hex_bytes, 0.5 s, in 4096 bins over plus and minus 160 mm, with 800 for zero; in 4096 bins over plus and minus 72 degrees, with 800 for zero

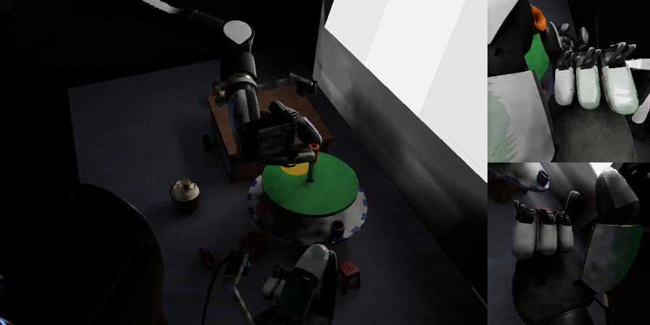R 109 518 426, 69 -61 39, -42 -78 -46, 28, tips 30 101 70, 32 47 74, 19 75 5, 35 73 -7, 50 72 -24. L 107 475 609, 69 69 -21, -34 6 -94, 14, tips 39 -97 65, 37 -57 67, 19 -76 8, 34 -74 -5, 46 -74 -24. Camera 667, 0 64 77, 100 0 0

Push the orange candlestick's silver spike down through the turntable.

800800800800800800A418008008008008008008008008008008008008008008007B280B84E800800800FFF800800800800800800800800800800800800800800800
